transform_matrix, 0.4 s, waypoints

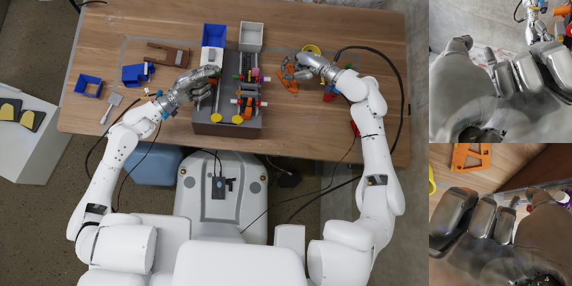R 585 -177 118, -11 53 -84, -99 -6 9, 13, tips -57 -149 233, -54 -169 233, -29 -143 139, -8 -144 134, 11 -149 126. L 468 71 317, -2 -85 53, 60 -43 -67, 23, tips -63 150 220, -62 182 221, -33 153 124, -12 156 120, 8 161 112. Camera 107 43 1037, 20 2 -98, 8 -100 0
right matrix: -0.001 -0.994 -0.110 0.585 -0.848 -0.057 0.526 -0.177 -0.529 0.094 -0.843 0.118; gripper: 0.013; thumb: -0.057 -0.149 0.233; index: -0.054 -0.169 0.233; middle: -0.029 -0.143 0.139; ring: -0.008 -0.144 0.134; little: 0.011 -0.149 0.126
left matrix: -0.796 0.604 -0.018 0.468 -0.310 -0.434 -0.846 0.071 -0.519 -0.668 0.533 0.317; gripper: 0.023; thumb: -0.063 0.150 0.220; index: -0.062 0.182 0.221; middle: -0.033 0.153 0.124; ring: -0.012 0.156 0.120; little: 0.008 0.161 0.112

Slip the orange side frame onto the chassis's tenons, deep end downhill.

right matrix: 0.298 -0.954 0.015 0.635 -0.942 -0.292 0.164 -0.195 -0.152 -0.063 -0.986 0.065; gripper: 0.015
left matrix: -0.797 0.604 -0.017 0.468 -0.311 -0.434 -0.845 0.071 -0.518 -0.668 0.534 0.317; gripper: 0.026
